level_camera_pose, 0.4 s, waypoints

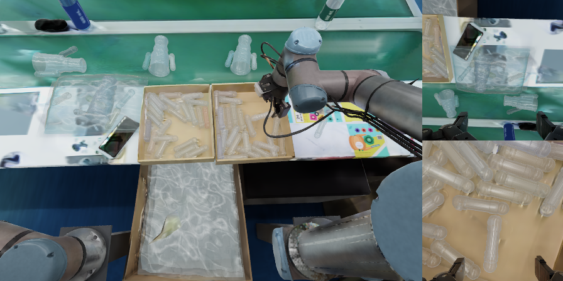R 228 688 397, 0 100 0, -39 0 92, 87. L -465 339 268, -1 87 48, -100 2 -5, 88. Camera 757, 2 94 35, 100 -2 0
R557672349500600500461500592087 L384585317499587548400502495088

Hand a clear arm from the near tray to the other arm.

R556673349500600500462500593087
